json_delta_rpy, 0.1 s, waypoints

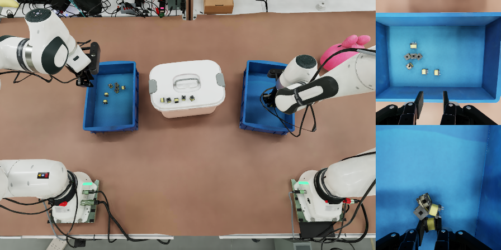R 393 -388 27, 0 0 -100, -5 -100 0, 23. L 418 439 212, -1 0 -100, -100 -6 1, 34. Camera -87 23 1040, 35 0 -94, 0 -100 -1

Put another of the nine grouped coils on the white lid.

{"right": {"position": {"x": -1.8, "y": 1.3, "z": 1.7}, "rotation": {"roll": -0.2, "pitch": 0.0, "yaw": 0.1}, "grip": 0.01}, "left": {"position": {"x": -0.1, "y": -0.1, "z": 0.2}, "rotation": {"roll": 0.0, "pitch": -0.2, "yaw": 0.2}, "grip": 0.37}}
